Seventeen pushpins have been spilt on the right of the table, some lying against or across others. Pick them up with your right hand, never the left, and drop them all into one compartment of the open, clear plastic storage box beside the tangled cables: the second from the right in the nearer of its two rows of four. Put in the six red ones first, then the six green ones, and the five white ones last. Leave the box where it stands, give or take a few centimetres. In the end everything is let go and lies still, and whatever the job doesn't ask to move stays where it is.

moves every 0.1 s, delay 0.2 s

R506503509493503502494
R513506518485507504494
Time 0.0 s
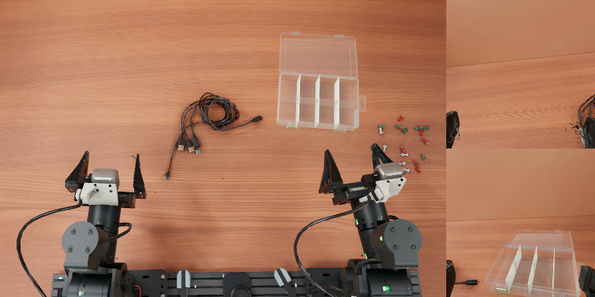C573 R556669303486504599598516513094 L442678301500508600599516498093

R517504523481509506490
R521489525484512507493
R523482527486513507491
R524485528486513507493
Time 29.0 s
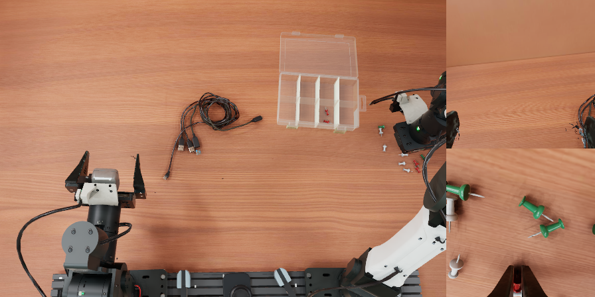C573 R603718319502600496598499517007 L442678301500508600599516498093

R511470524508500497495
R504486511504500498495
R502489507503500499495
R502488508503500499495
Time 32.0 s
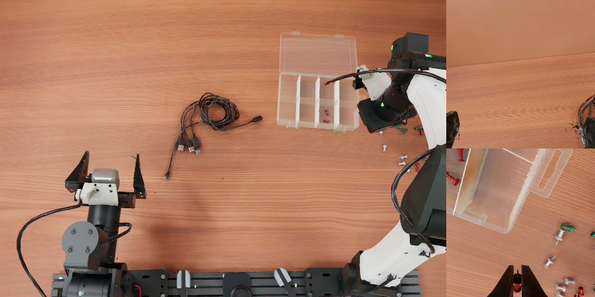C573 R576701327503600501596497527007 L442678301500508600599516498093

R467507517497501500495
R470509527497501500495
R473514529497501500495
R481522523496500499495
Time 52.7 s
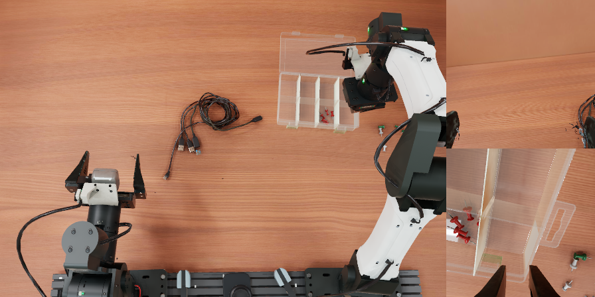C573 R574704338502600493600498508018 L442678301500508600599516498093

R544488490504503499500
R544488491505503499500
R543489490505502499500
R544490489504503499500
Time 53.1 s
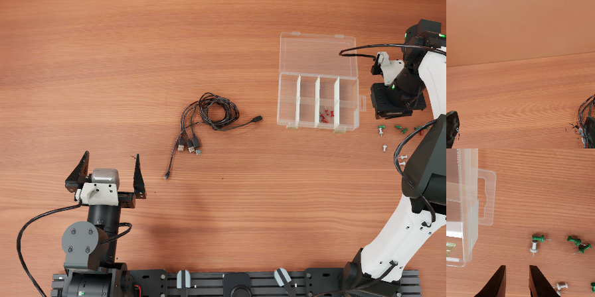C573 R590705334501600493600499499018 L442678301500508600599516498093

R543492489504504499500
R544494491504504499500
R542495492503503499500
R538497494503502499500
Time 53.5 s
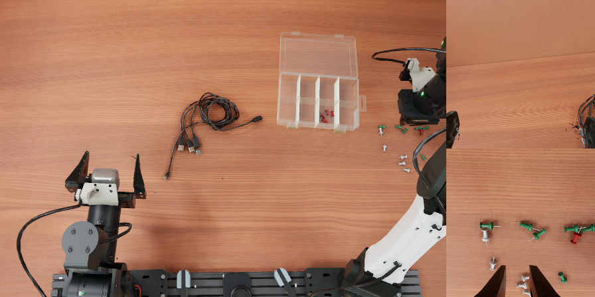C573 R602705330501600494600499493018 L442678301500508600599516498093

R532497498503501499500
R521503503503500499500
R514506507503499499500
R509508507503498499500
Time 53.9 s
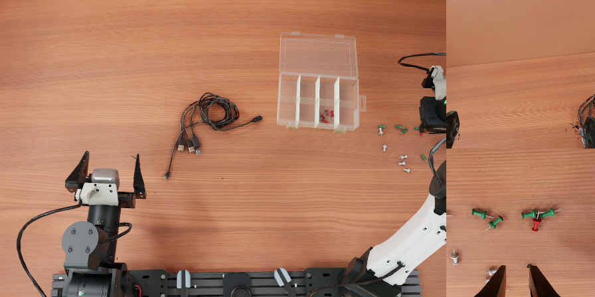C573 R613706326500600494599499488018 L442678301500508600599516498093

R507508505
R506507502
R504509499
R503511498
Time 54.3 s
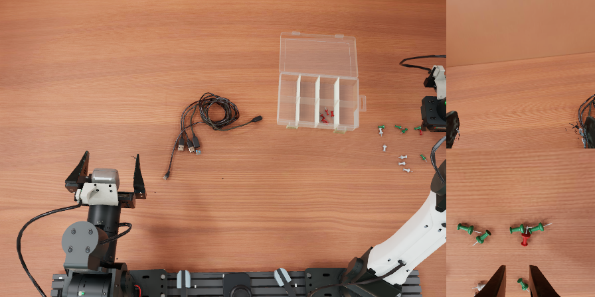C573 R615709328502600497599498489018 L442678301500508600599516498093

R502511497
R502510497
R502507497
R502504497
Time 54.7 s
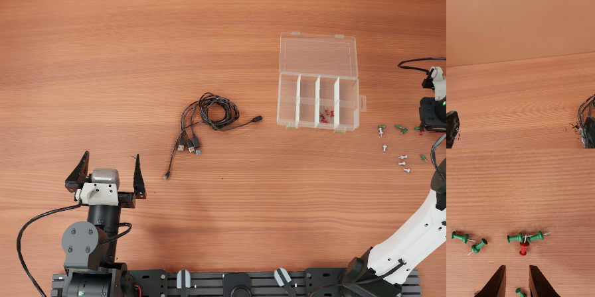C573 R615712329502600497599498489018 L442678301500508600599516498093

R502503497
R502502497
R502502497
R503502498
R503502498
R502501499
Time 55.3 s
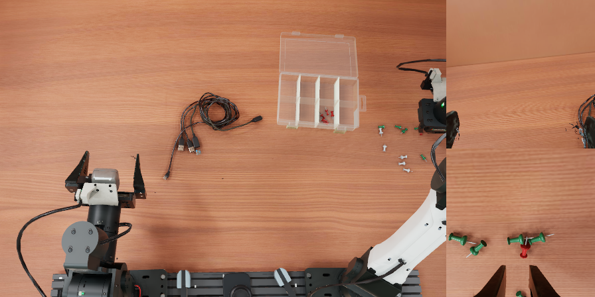C573 R615712328502600496599498489018 L442678301500508600599516498093

hold
hold
hold
R501507500
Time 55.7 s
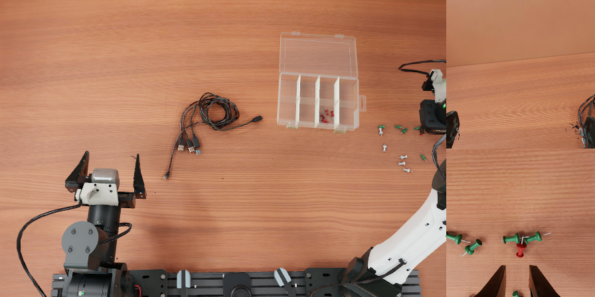C573 R616713328502600496599498490018 L442678301500508600599516498093

R502514499
R502519498
R500520497
R500512498499500500483
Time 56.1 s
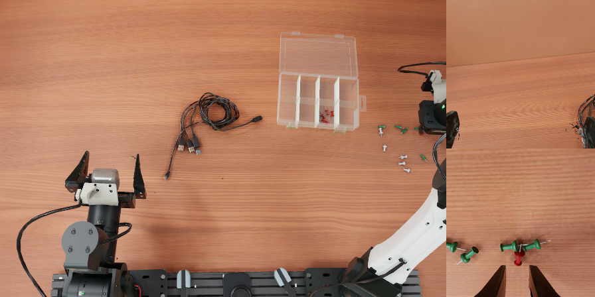C573 R616716328502600497599498490018 L442678301500508600599516498093

R499504499499500500483
R497503498499500501495
R498503498499500501495
R497503498499500501495
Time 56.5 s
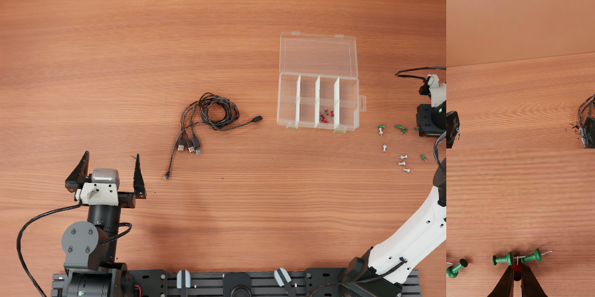C573 R617718328502600497599498489007 L442678301500508600599516498093

R502480506
R507457514
R511459519
R512471521506500496495
R505488509503500498495
R502492504
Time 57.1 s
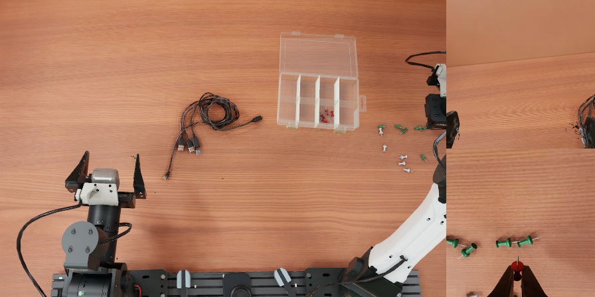C573 R618710331501600496599499489007 L442678301500508600599516498093

R503492505
R503492505
R503493505
R502496503
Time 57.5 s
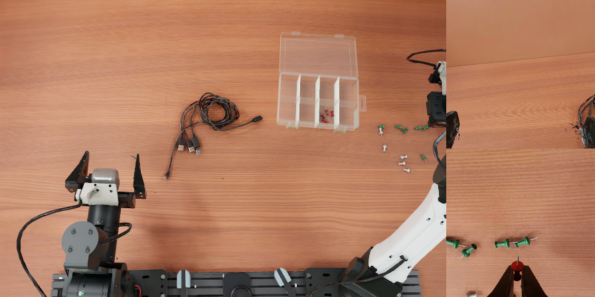C573 R619709332501600496599499489007 L442678301500508600599516498093

R500498501
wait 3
R486494498500498499495
R472489496500497499495
R463486492500496500495
R456481493501495499495
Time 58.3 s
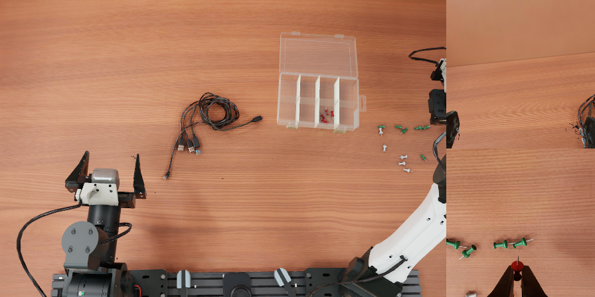C573 R618709332501600496599499490007 L442678301500508600599516498093

R455480493502496498495
R457484491502497499495
R457489492502497499495
R456493493502497499495
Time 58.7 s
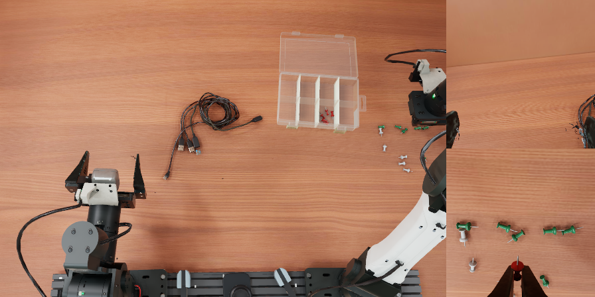C573 R603705330501600495600499498007 L442678301500508600599516498093

R456495494501498499495
R455495495502498499495
R456495496502498499495
R458495495502498499495
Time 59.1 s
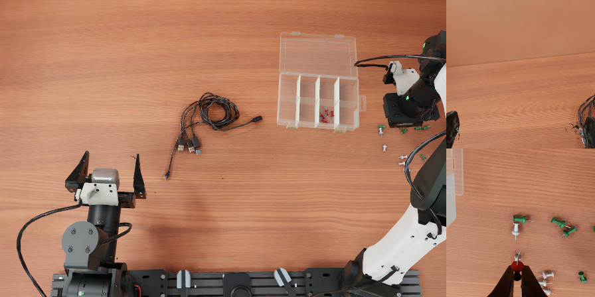C573 R591704329501600495600499503007 L442678301500508600599516498093

R457495498502498499495
R457495500502498499495
R458496501502498499495
R461496508502498499495
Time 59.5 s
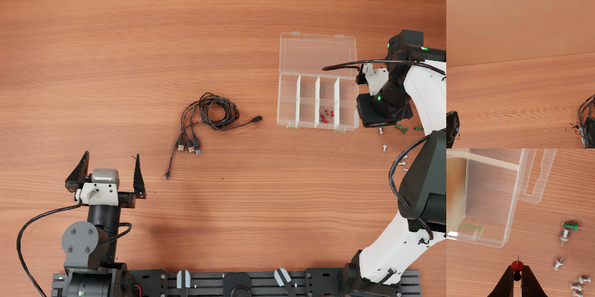C573 R575704329502600495600499509007 L442678301500508600599516498093

R463497515502499499495
R467497520503499499495
R477507521501498499495
R486515517499497499495
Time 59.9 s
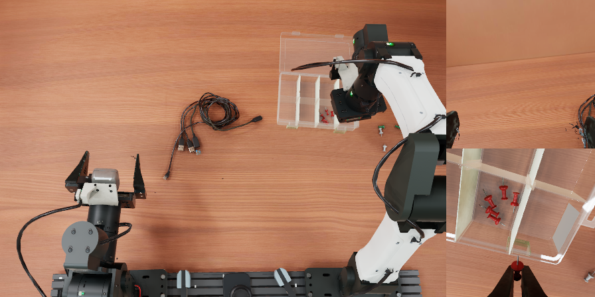C573 R562702335502600499599498514007 L442678301500508600599516498093

R494523511
R496527504
R496519501501498499514
R497514494499498499513
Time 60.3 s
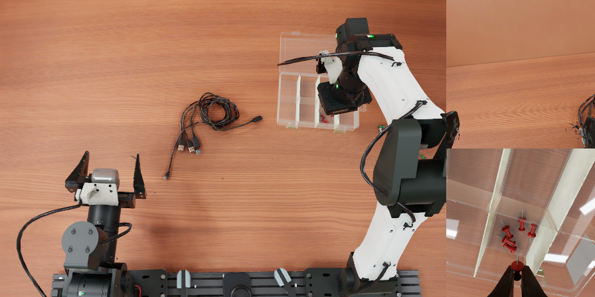C573 R559708340502600498599498516007 L442678301500508600599516498093

R497511491497499499509
R497509492
R497509493
R497509493
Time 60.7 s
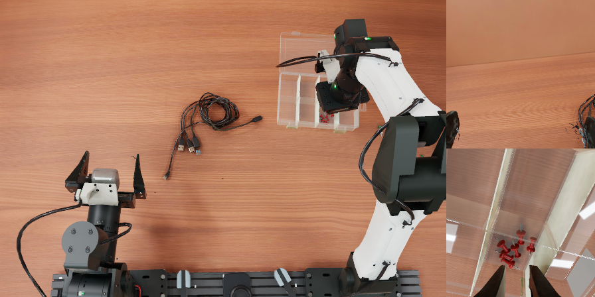C573 R559709340502600499599498516019 L442678301500508600599516498093

R500487500498497499500
R503463508499495500500
R516463506502494500500
R529473504506493500500
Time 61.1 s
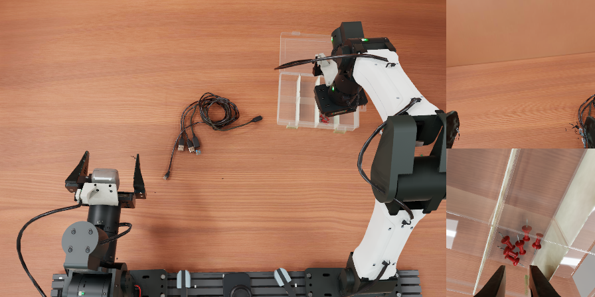C573 R558707337503600493598499518019 L442678301500508600599516498093

R537484490503494500500
R542484483503494500500
R541483481504493500500
R538483483505493500500
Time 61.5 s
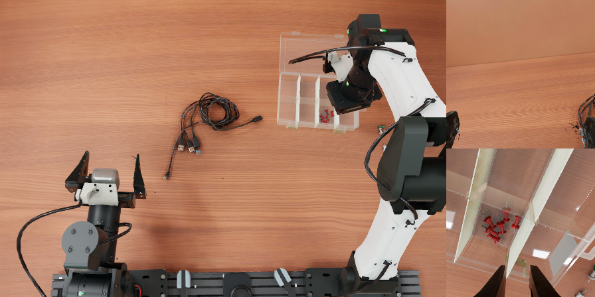C573 R567705336502600493597500524019 L442678301500508600599516498093

R539485483505492500500
R540487482505492499500
R539489482504492499500
R539489482504492499500
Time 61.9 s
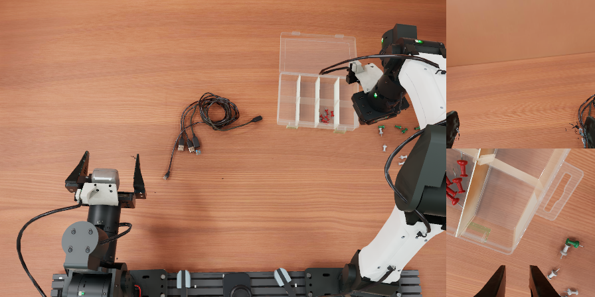C573 R579704329501600494596500528019 L442678301500508600599516498093

R540490482504492499500
R539490482504492499500
R539490482504492498500
R539491481504491498500
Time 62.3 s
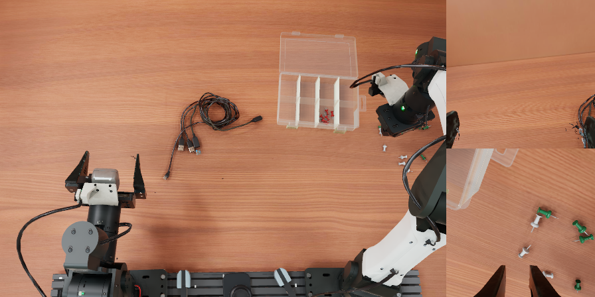C573 R590705324501600493595502533019 L442678301500508600599516498093

R538492481504492498500
R540492480504492498500
R538492481504492498500
R535492483504492498500
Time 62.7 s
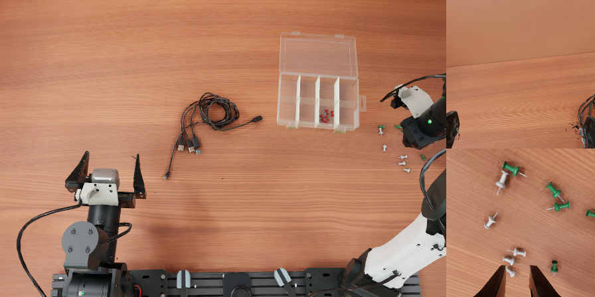C573 R603706317500600494592502538019 L442678301500508600599516498093

R526492487503493498500
R516499494503494498500
R509504499503496498500
R505508499
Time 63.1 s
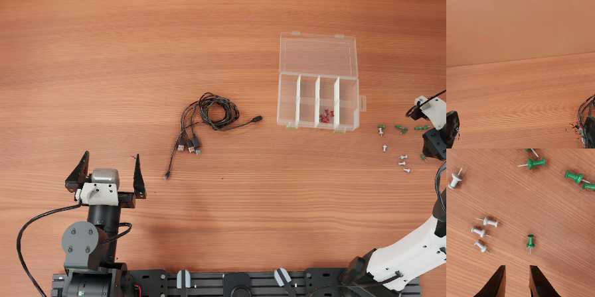C573 R612706313500600497590501543019 L442678301500508600599516498093

R504508497
R503509497
R503510497
R503510496
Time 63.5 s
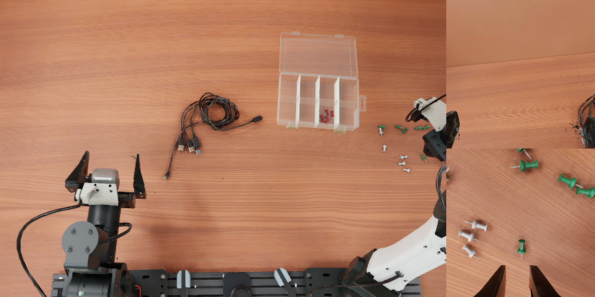C573 R613709314502600499589498546019 L442678301500508600599516498093

R503510497
R503509497
R503506496
R503503496
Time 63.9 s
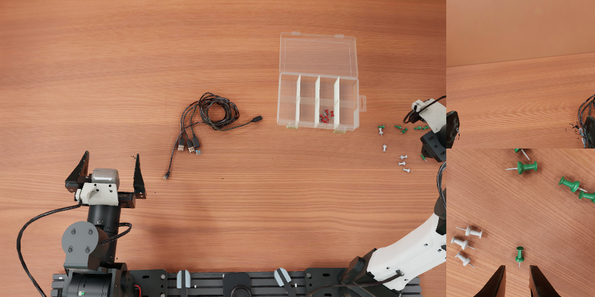C573 R613711314502600499589499546019 L442678301500508600599516498093

R503502496
R503501497
R503501496
R503501496
R503501497
R502501498
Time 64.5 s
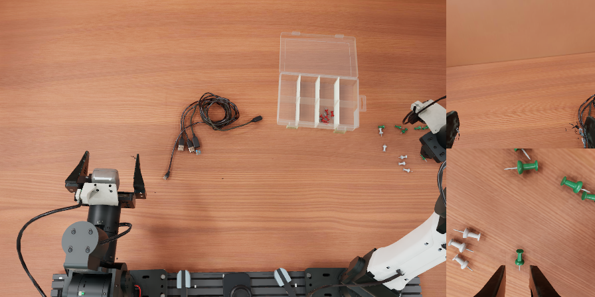C573 R613712313502600498589499545019 L442678301500508600599516498093

hold
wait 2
R501507499
R501514499
R500518498
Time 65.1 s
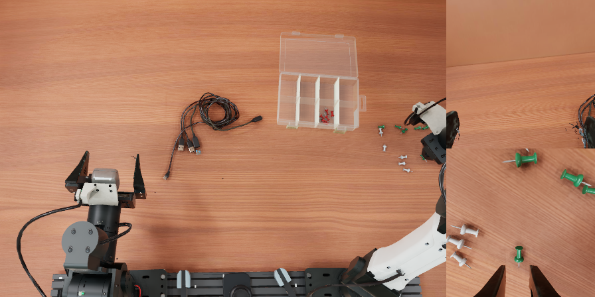C573 R614713313502600499589499545019 L442678301500508600599516498093

R499518497
R499511498499500500482
R500505499499500500482
R498502498499500501495
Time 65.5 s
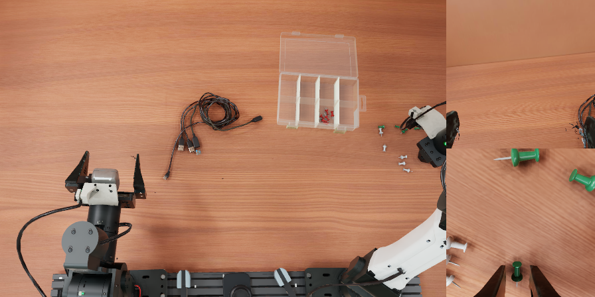C573 R614718313502600499589499545013 L442678301500508600599516498093

R498502499499500501495
R498502499499500501495
R493479502
R489456506
R494457511
R504464522508501494495
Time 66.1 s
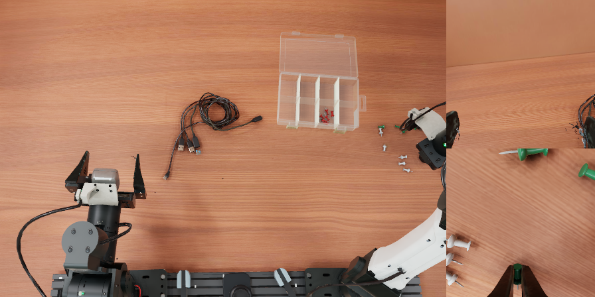C573 R613718310499600494589503545007 L442678301500508600599516498093

R504473517507501495495
R503477513506501496495
R503478513506500496495
R503478514506500496495
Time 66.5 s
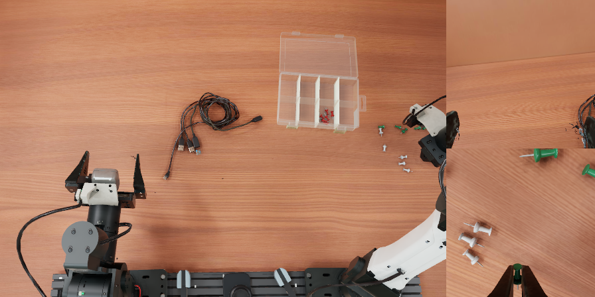C573 R612713311498600493589505544007 L442678301500508600599516498093

R503481511505500496495
R502488507504500497495
R500495502
hold
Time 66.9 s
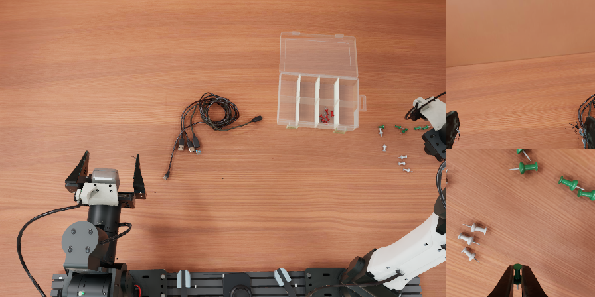C573 R613708314502600498590499545007 L442678301500508600599516498093

hold
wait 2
R486496501
R472492503500498500495
R462489503
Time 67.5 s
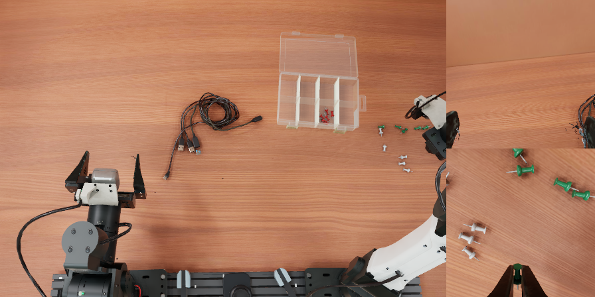C573 R612707315502600499590498545007 L442678301500508600599516498093

R457493499498498501495
R457498498497499502495
R458502497496500502495
R459504498496501502495
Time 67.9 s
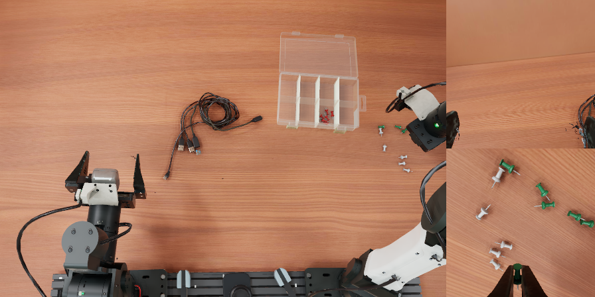C573 R599702319504600502587495550007 L442678301500508600599516498093

R458506499496501502495
R459507500496501501495
R459507500496500501495
R461507501496500501495
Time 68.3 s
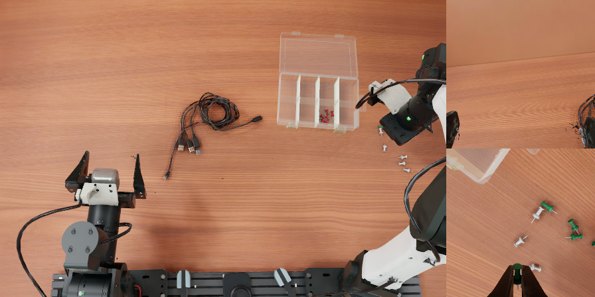C573 R587701322504600502585496552007 L442678301500508600599516498093

R462507505497500501495
R463507510497501501495
R465507514497501500495
R468509522497501500495
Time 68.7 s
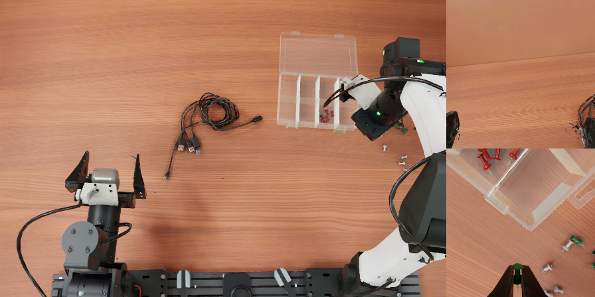C573 R571701325503600502583497556007 L442678301500508600599516498093

R472512526496501500495
R475513528496501500495
R484519524496500500495
R491524519497499500495
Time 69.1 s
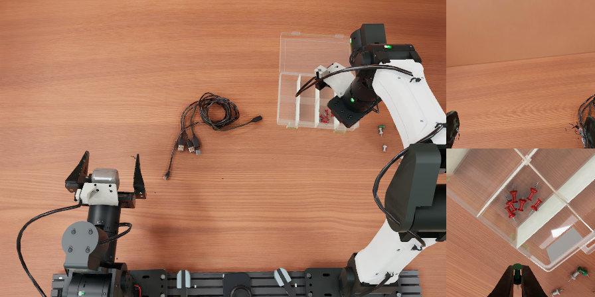C573 R561700333503600502582496557007 L442678301500508600599516498093

R498533509496499500495
R500538503496500500495
R500531500496500500515
R501526493494500499515
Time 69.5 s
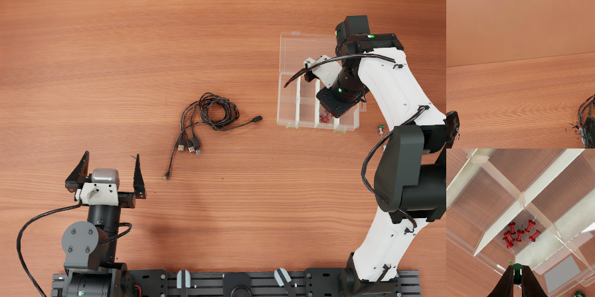C573 R558704339503600502581496558007 L442678301500508600599516498093

R501523490493500499511
R501522490494500500500
R501522490494500500500
R501522490493500500500
